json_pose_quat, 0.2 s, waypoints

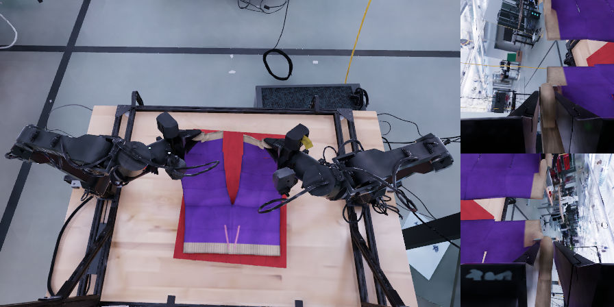R 20 -91 412, 65 71 -27, 36 2 93, 13. L 37 84 413, 59 -76 -28, -38 5 -93, 12. Camera -274 -15 1020, 40 2 -92, 3 -100 -1
{"right": {"position": [0.020, -0.091, 0.412], "rotation": [0.147, 0.383, 0.700, 0.585], "gripper": 0.013}, "left": {"position": [0.037, 0.084, 0.413], "rotation": [0.115, -0.357, 0.715, -0.589], "gripper": 0.012}}

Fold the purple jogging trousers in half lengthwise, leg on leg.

{"right": {"position": [-0.001, -0.090, 0.443], "rotation": [0.186, 0.349, 0.690, 0.605], "gripper": 0.000}, "left": {"position": [0.016, 0.085, 0.444], "rotation": [0.152, -0.325, 0.705, -0.612], "gripper": 0.000}}
